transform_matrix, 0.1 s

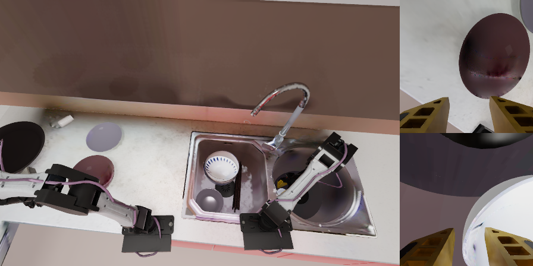R 180 -382 62, -16 53 -83, -98 -21 5, 30. L 103 554 362, 39 -13 -91, 68 -63 38, 40. Camera -169 27 1145, 54 -1 -84, -2 -100 -1
right matrix: 0.145 -0.977 -0.156 0.180 -0.821 -0.207 0.532 -0.382 -0.552 0.051 -0.832 0.062; gripper: 0.030
left matrix: 0.621 0.681 0.387 0.103 0.768 -0.628 -0.127 0.554 0.156 0.377 -0.913 0.362; gripper: 0.040

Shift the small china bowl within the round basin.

right gripper: 0.029
left matrix: 0.612 0.683 0.397 0.103 0.767 -0.635 -0.090 0.558 0.191 0.360 -0.913 0.370
